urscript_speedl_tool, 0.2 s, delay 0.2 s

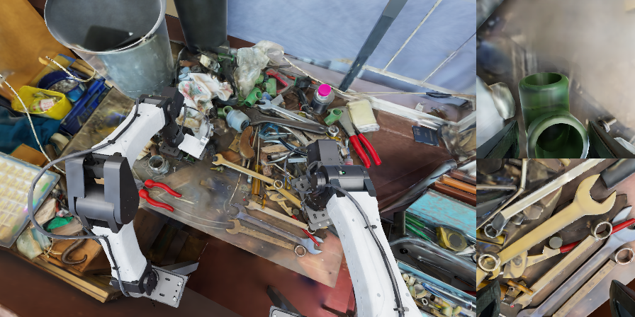R 185 620 114, 6 100 2, 29 1 -96, 83. L -187 708 306, 9 99 -7, -37 -3 -93, 52. Camera 753, -1 93 37, 100 1 0

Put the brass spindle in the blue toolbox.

speedl(in_tool([-0.199, -0.174, 0.033, 0.02, -0.02, -0.26]), a=5) # right
rq_move(15) # right
speedl(in_tool([-0.050, 0.071, -0.240, 0.48, -0.22, 0.06]), a=5) # left
rq_move(120) # left
